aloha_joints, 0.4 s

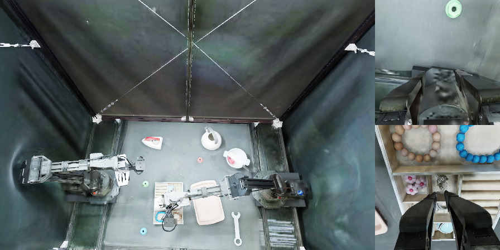R joints 9 48 -37 -1 79 -82, -87 76 28, 1 -2 -100, -4 100 -2, 9. L joints 12 -35 50 0 75 -2, 35 318 131, 0 0 -100, -98 -22 0, 40. Camera -221 12 1251, 44 -1 -90, 2 -100 2
[0.204, -0.611, 0.880, 0.003, 1.304, -0.035, 0.64, 0.156, 0.846, -0.650, -0.011, 1.383, -1.429, 0.14]

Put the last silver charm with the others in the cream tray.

[0.204, -0.611, 0.880, 0.003, 1.304, -0.035, 0.65, 0.150, 0.724, -0.551, -0.004, 1.391, -1.351, 0.14]
